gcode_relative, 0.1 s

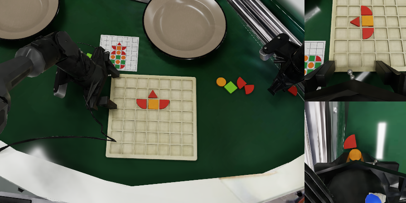R 434 -341 14, 3 -5 -100, -73 68 -5, 24. L 344 99 22, 4 -50 -87, -100 -9 0, 76. Camera -7 -1 865, 37 0 -93, 12 -99 5

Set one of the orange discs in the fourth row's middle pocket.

T1 G91 G1 X-0.1 Y-0.2 Z6.2 A-0.1 B-0.8 C0.0 S11.3
T2 G91 G1 X-0.3 Y-0.5 Z0.0 A0.3 B0.0 C-0.4 S76.4
